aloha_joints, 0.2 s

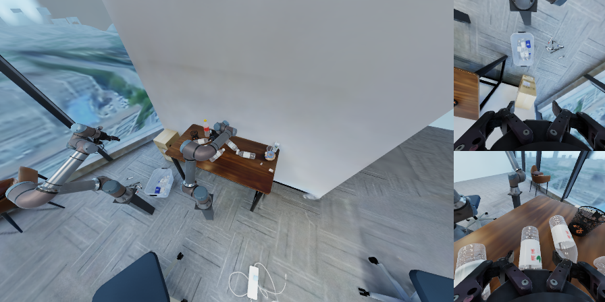R joints 65 -69 77 -66 -63 36, 560 -395 85, -24 60 -76, 93 36 0, 88. L joints 72 -127 111 -101 -82 -16, 370 469 261, 48 0 -88, -2 100 -1, 87. Camera -422 -669 1125, 65 5 -76, 7 -100 0
[1.264, -2.210, 1.936, -1.771, -1.428, -0.285, 1.00, 1.135, -1.200, 1.348, -1.160, -1.102, 0.635, 1.00]

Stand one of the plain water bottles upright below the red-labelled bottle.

[1.264, -2.210, 1.936, -1.771, -1.428, -0.285, 1.00, 1.135, -1.210, 1.362, -1.162, -1.113, 0.626, 1.00]
